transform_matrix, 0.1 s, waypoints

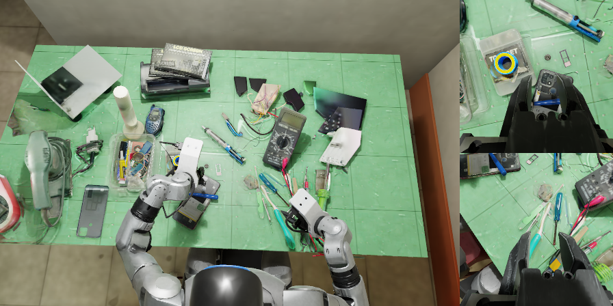R 233 -151 120, 47 55 -69, 75 -66 -1, 35. L 341 110 108, 52 -13 -84, -18 -98 4, 31. Camera 66 11 1091, 31 0 -95, 2 -100 1
right matrix: 0.461 0.754 0.468 0.233 0.517 -0.657 0.549 -0.151 0.721 -0.011 -0.693 0.120; gripper: 0.035
left matrix: 0.834 -0.184 0.521 0.341 -0.133 -0.982 -0.134 0.110 0.536 0.042 -0.843 0.108; gripper: 0.031

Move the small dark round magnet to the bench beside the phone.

right matrix: 0.450 0.743 0.496 0.234 0.501 -0.670 0.548 -0.167 0.739 0.002 -0.674 0.128; gripper: 0.036
left matrix: 0.887 -0.143 0.440 0.369 -0.130 -0.990 -0.059 0.090 0.444 -0.005 -0.896 0.051; gripper: 0.030
